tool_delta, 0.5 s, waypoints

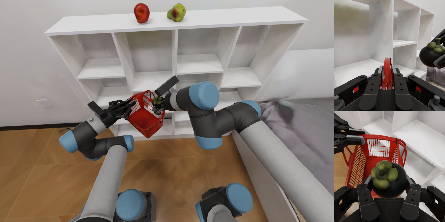R -42 458 408, -49 70 52, 68 -7 73, 54. L -184 467 432, 67 4 74, 74 0 -67, 14. Camera 1252, -2 78 63, 100 3 0

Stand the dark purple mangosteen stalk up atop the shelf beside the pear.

R562647385482497533460 L527507513514500499486
